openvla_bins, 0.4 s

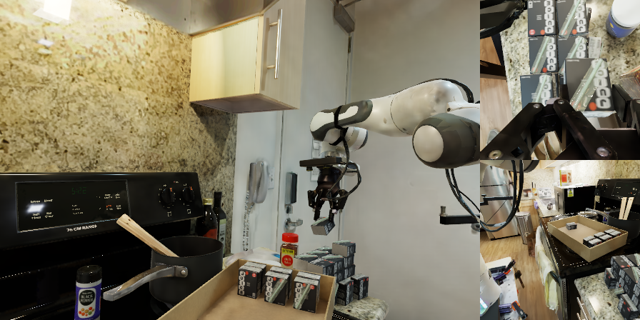R 268 186 930, -24 91 -35, -68 10 73, 48. Camera 325, 5 -100 0

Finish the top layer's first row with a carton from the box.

130 139 126 128 128 128 105
